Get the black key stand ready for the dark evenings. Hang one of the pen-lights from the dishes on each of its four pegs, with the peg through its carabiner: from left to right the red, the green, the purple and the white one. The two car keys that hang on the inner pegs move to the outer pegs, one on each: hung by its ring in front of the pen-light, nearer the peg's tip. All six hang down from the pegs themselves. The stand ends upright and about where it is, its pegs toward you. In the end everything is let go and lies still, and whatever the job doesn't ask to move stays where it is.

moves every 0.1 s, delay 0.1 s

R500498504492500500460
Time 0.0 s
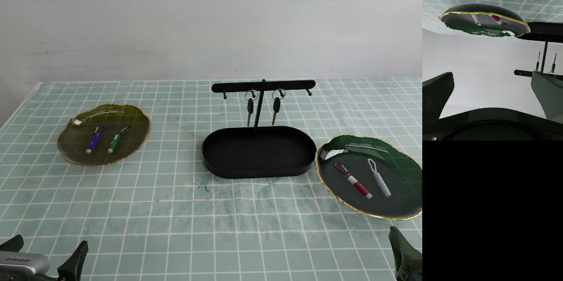C546 R580600294505524597400508503100 L435604293510535593401497512100

R500496508485500499460
R501493514480499498460
R501491518479499497468
R501495522478498496481
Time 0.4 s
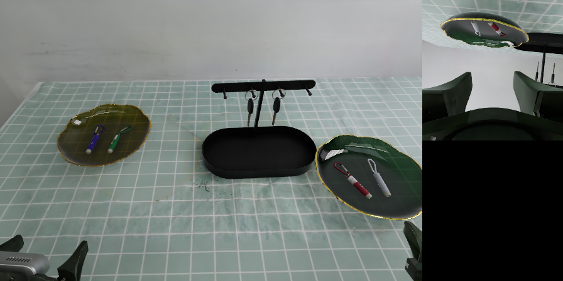C546 R581599297505543590400509501040 L435604293510535593401497512100

R501498523477497496494
R502501525477496495500
R502503527478495495500
R503507529478495496500
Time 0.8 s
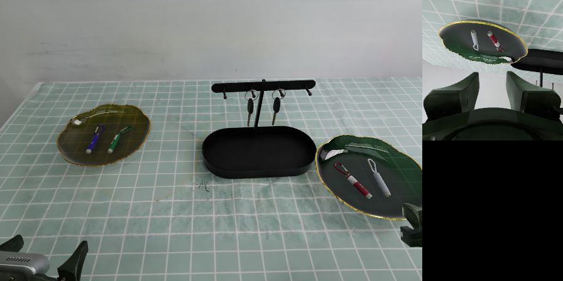C546 R581599305504565576401513494034 L435604293510535593401497512100

R504509530478495496500
R504511531478494496500
R504513531478493496500
R504517532478492496500
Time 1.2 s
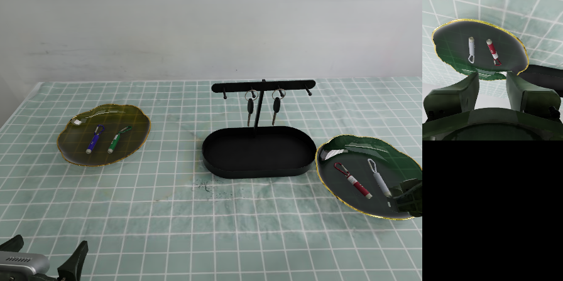C546 R582602315503582557402514484034 L435604293510535593401497512100

R505520532478492497500
R505523531478492498500
R505526531478491499500
R504528527480491500500
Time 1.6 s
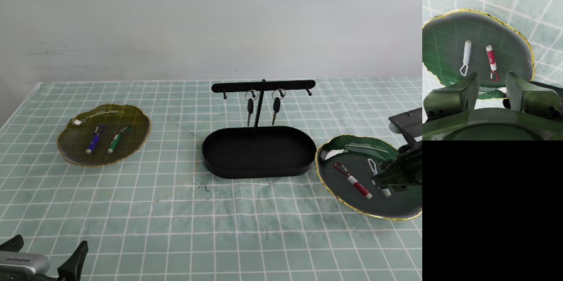C546 R583609324501593537404512473034 L435604293510535593401497512100

R503528521482492501500
R503524515486494501500
R503516510490496501500
R503513506492497501500
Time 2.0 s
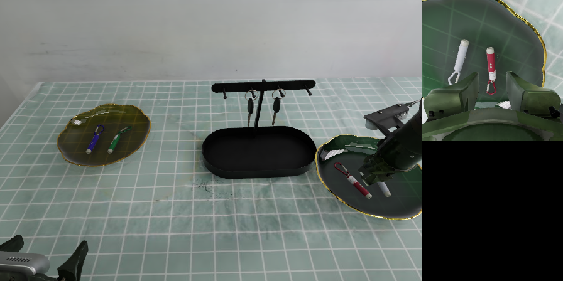C546 R583618332497598518407504463034 L435604293510535593401497512100

R502513504493498501500
R502513503494498501500
R502511502495498501500
R502509502495498500500
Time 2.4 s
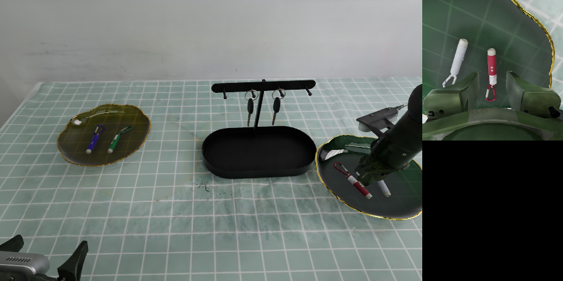C546 R584622333496599512408501460034 L435604293510535593401497512100

R502509502495499500500
R502509501495499501500
R501509501495499501500
R502506501497499500500
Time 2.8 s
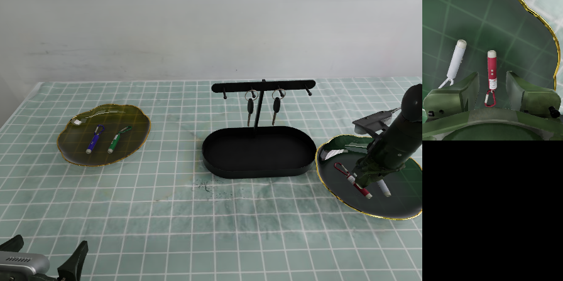C546 R584625334496600507409499459034 L435604293510535593401497512100

R502503500
hold
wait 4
R504507500
R506512499
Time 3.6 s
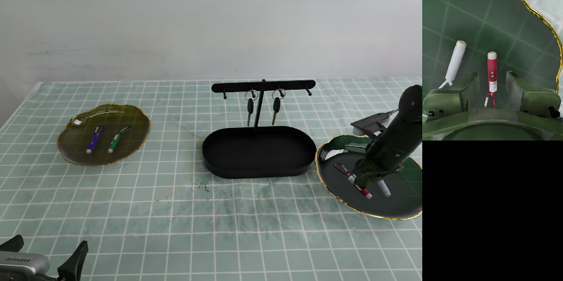C546 R584626334495600506409498459034 L435604293510535593401497512100

R507514499
R504514499
R501513500
R500513500
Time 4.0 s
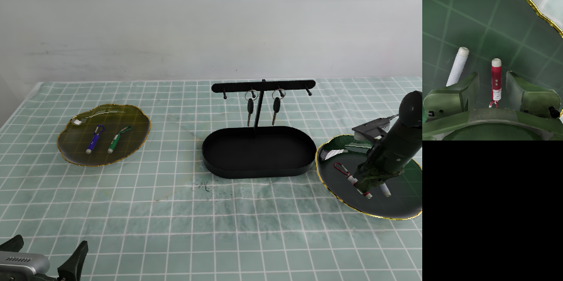C546 R586630333495600505409498459034 L435604293510535593401497512100

R499512500
R499512500
R499511500
R498509500
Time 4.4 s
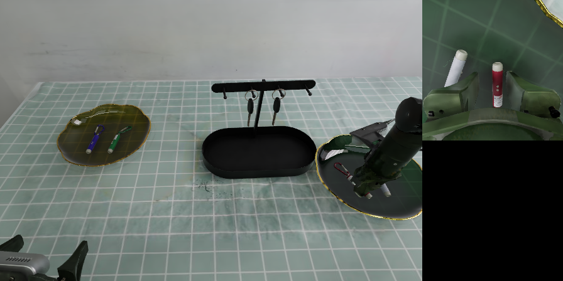C546 R586633333496600505409498459034 L435604293510535593401497512100

R498507499500500500466
R498507499500500500466
R499507499500500500481
R499507499500500500488
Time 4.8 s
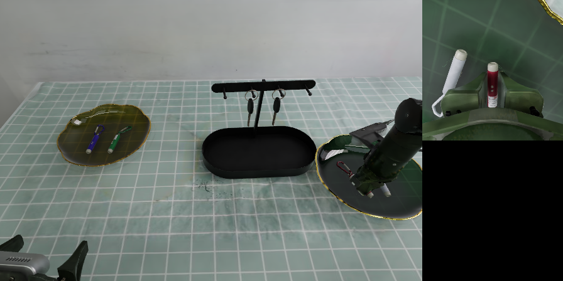C546 R586633334496600505409498459013 L435604293510535593401497512100

R498507499500500500488
R498506499500500500488
R499506499
R499506499
R499506499
R499506499
R498506499
R498506499
R499506499
R499506499
R499506499
R499506499
R499506499
R499506499
R499506498
R499497499502500500490
R499487499505500499490
R495476500511501500490
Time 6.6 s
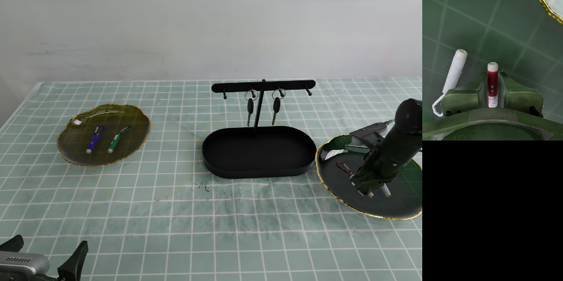C546 R586633333496600507409499459012 L435604293510535593401497512100

R492465502517503501490
R484461506522503503490
R478462508525504504490
R470466508525503505490
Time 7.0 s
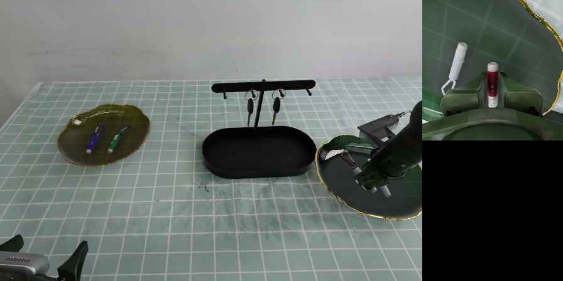C546 R583623334495597526408505461012 L435604293510535593401497512100

R465469509525502506490
R461472510525501507490
R459473511525501508490
R471479509518501507490
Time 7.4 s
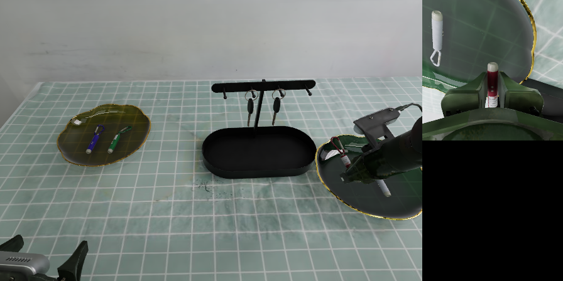C546 R571617336490586549407510464012 L435604293510535593401497512100

R470480509516501507490
R465480509517500508490
R467481508516499507490
R465481508516500508490
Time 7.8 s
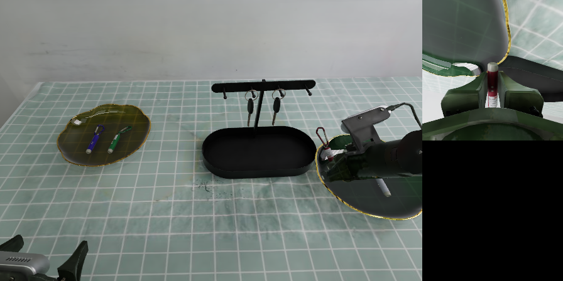C546 R560614338484577562407508465012 L435604293510535593401497512100

R462481509517500508490
R462482509517500507490
R461482510516500508490
R459485510516500509490
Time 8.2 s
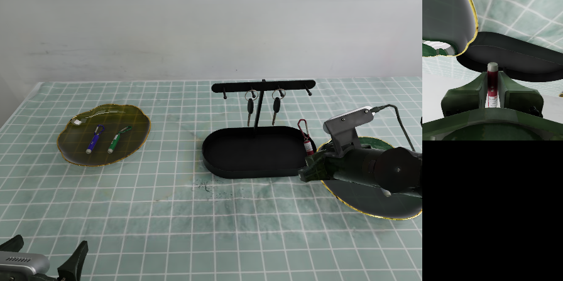C546 R548610341478564573407509465012 L435604293510535593401497512100

R457487510515500509490
R456488510515501509490
R456488511516501508490
R457487512516503508490
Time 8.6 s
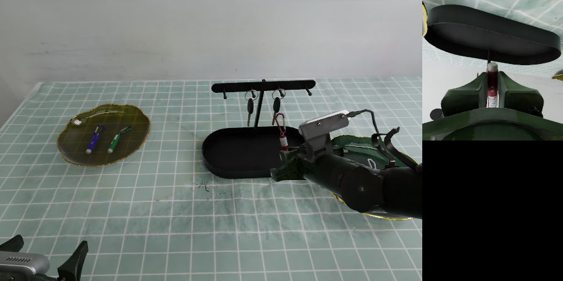C546 R534610343474551582406507466012 L435604293510535593401497512100

R457485515517504509490
R456484516518505509490
R459485516517505509490
R461486516517506509490
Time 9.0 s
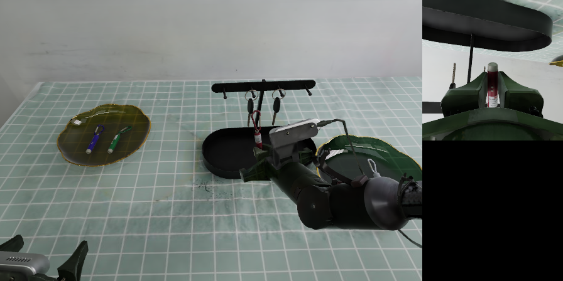C546 R520609348474536590405507470013 L435604293510535593401497512100

R465486516517506509490
R470486515516506509490
R477487515515507508490
R482488515513507508490
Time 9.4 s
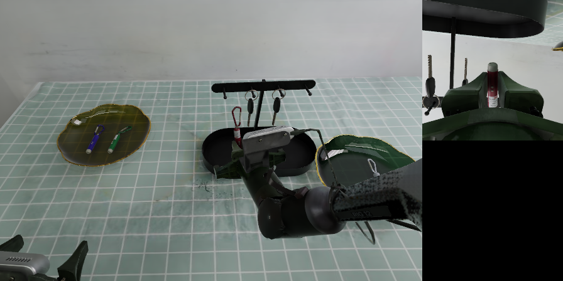C546 R510609353479520596403506477013 L435604293510535593401497512100

R486489514512507507490
R490489510509505506490
R494490509506503505490
R496490509504501504490
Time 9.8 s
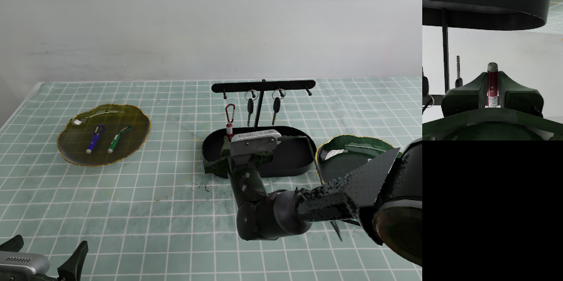C546 R508609357484511598401505483013 L435604293510535593401497512100

R496490509503500504490
R497490509503500503490
R498490511503500503490
R497490511502500502490
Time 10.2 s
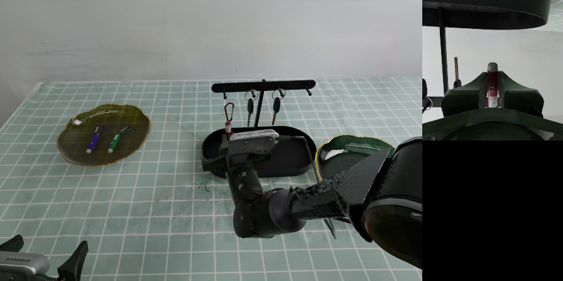C546 R507610358485510598401504484013 L435604293510535593401497512100

R497490508502499502490
R496491505502499502490
R496492504
R496492503
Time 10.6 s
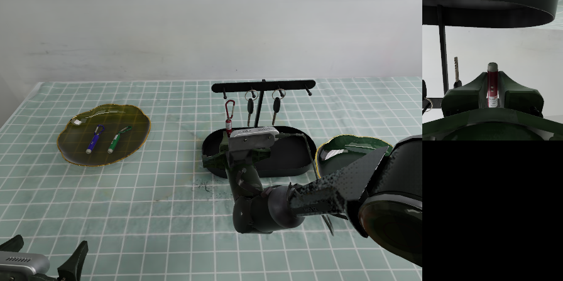C546 R507610360485509598401503485013 L435604293510535593401497512100

R496491503
R496491503
R497492502
R498494501
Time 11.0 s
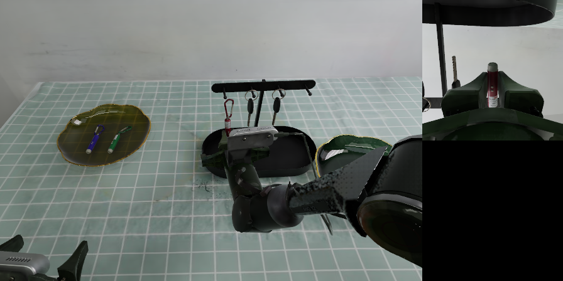C546 R507609361484508598401503484013 L435604293510535593401497512100

R499496501
R500496500
R500497500
R500498500
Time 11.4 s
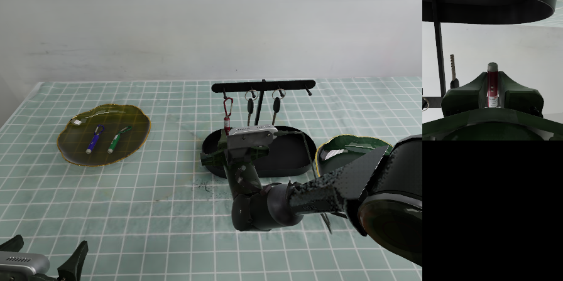C546 R506608361484508598401502484013 L435604293510535593401497512100

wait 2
R498498500
R496497500
R495497501
R495497501
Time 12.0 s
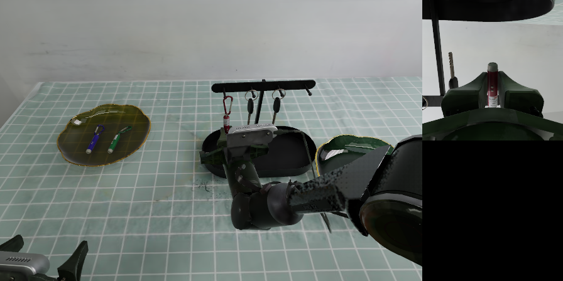C546 R506607361484507598401501484013 L435604293510535593401497512100

R497500502
R499502503
R500502502
R501503502
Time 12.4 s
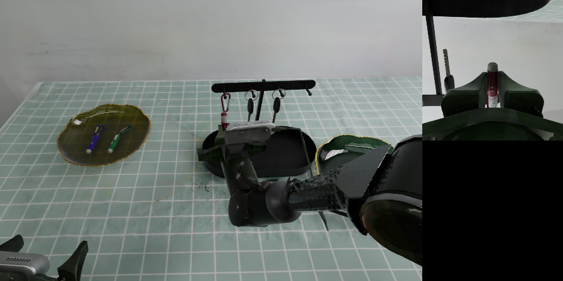C546 R505606362483507598401501483013 L435604293510535593401497512100

R501504501
R501504501
R501504500
R501504500
R501504500
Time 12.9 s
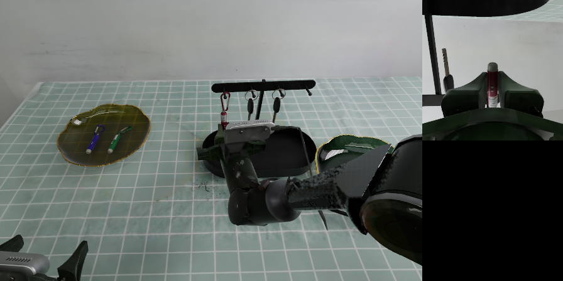C546 R505605362483507598401501483013 L435604293510535593401497512100

R501504500
R501504500
R500503500
hold
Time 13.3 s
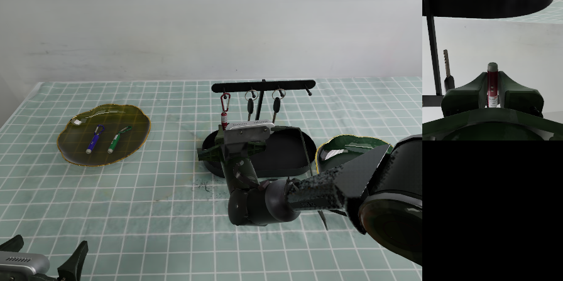C546 R505606362484508598401502484013 L435604293510535593401497512100

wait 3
R500500502
R500500504
R500500506
R501500507
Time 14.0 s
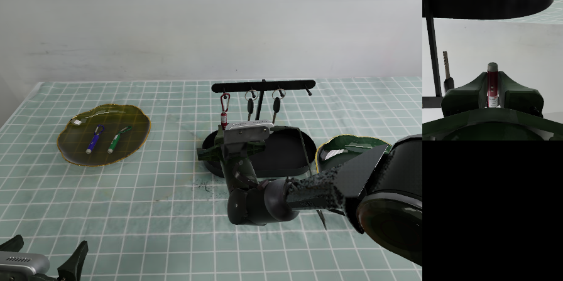C546 R505606363484508598401502484013 L435604293510535593401497512100

R501500507
R500500508
R498500510
R498500511
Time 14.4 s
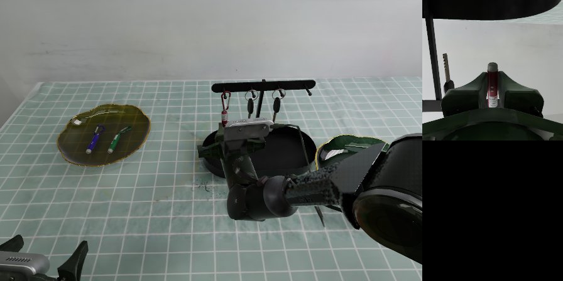C546 R505607366485508599401501485013 L435604293510535593401497512100

R499499508
R498499507
R498500508
R498500509
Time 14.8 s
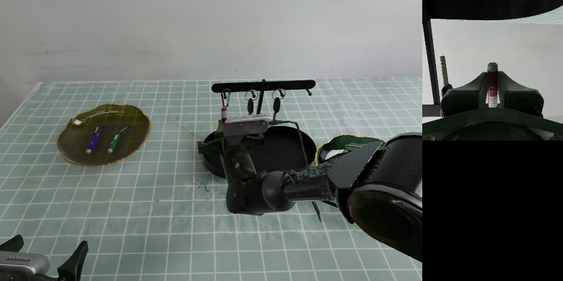C546 R505607368485508599401501485013 L435604293510535593401497512100

R498500508
R498501507
R498503506
R498502504
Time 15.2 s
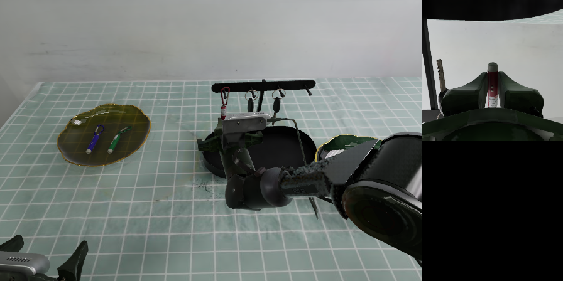C546 R505608371485508599401501485013 L435604293510535593401497512100

R498500502
hold
hold
R499499501501499500514
R499499501501499500514
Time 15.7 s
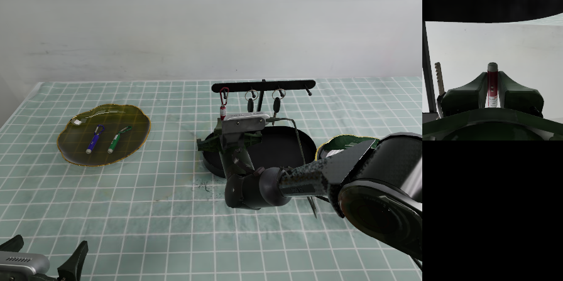C546 R505608371485508598401501484014 L435604293510535593401497512100

R500499501501499500511
hold
hold
hold
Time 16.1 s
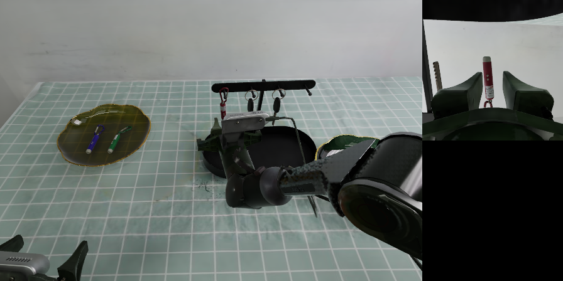C546 R504608372484508598401502483025 L435604293510535593401497512100

R502500488498499499500
R504500477497498497500
R516496473498496497500
R525491474499495499500
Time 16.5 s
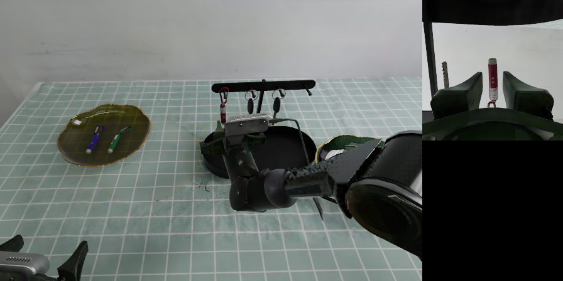C546 R507609367483511598402505482025 L435604293510535593401497512100

R525488479500495500500
R532485494503497503500
R533484505504499504500
R532485510505500505500
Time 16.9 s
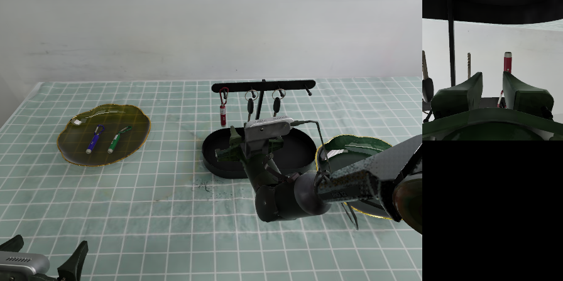C546 R516606364478510597403503478025 L435604293510535593401497512100

R521488506504500504500
R510491509503500503500
R503493512503500502500
R501494515503500502500
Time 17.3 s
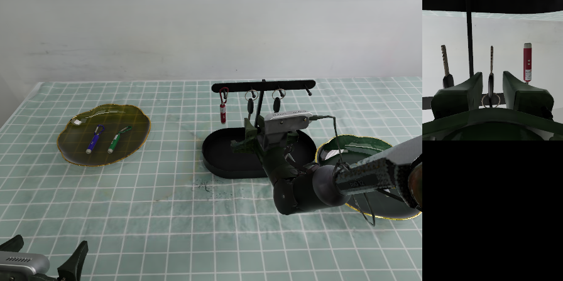C546 R522603367478506597402500478025 L435604293510535593401497512100

R500497512
R500499510
R499500509
R498501509
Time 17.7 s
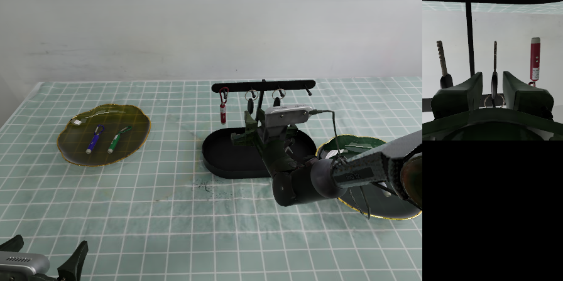C546 R522602371478504598402499478025 L435604293510535593401497512100

R498501509
R498502509
R498502508
R498502505
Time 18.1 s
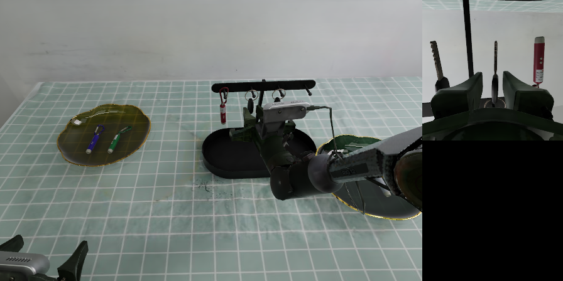C546 R521602374478504598402498478025 L435604293510535593401497512100

R499502503
R499501501
hold
hold
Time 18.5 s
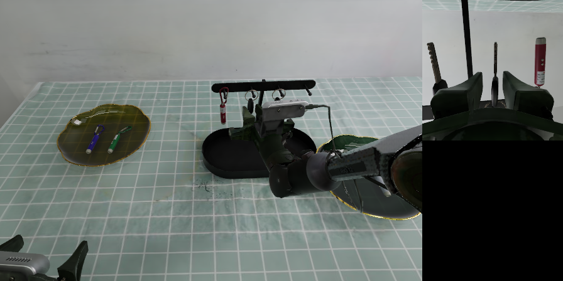C546 R521602375478504598402498478025 L435604293510535593401497512100

R500501500499500499480 L500497504493500501460
R500501500500500499480 L500494508486499501460
R500500500500500499492 L500489515481499501460
L499486520481498501469
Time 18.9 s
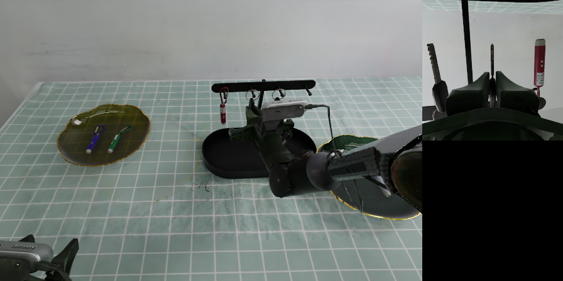C546 R521603375478504597402499478007 L435603295509547588401497512053

L499489526480498502481
L499492530479499502494
R499496499 L498494536479499502500
R499492497500500501500 L498496540479499502500
